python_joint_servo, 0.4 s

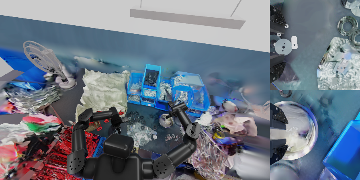R joints -96 -63 100 -72 -65 67 29, 506 -489 137, 19 7 -98, 35 -94 0, 20. L joints -89 25 -105 -92 101 72 17, 383 95 37, 0 1 -100, -90 -43 0, 47. Camera -48 -65 1234, 66 -2 -75, 1 -100 3
right.servo_j([-1.678, -1.092, 1.739, -1.253, -1.143, 1.166, 0.503])
right.gripper.move(0.020)
left.servo_j([-1.551, 0.430, -1.835, -1.611, 1.769, 1.255, 0.302])
left.gripper.move(0.047)

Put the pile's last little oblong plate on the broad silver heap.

right.gripper.move(0.021)
left.servo_j([-1.489, 0.359, -1.846, -1.478, 1.759, 1.208, 0.310])
left.gripper.move(0.043)
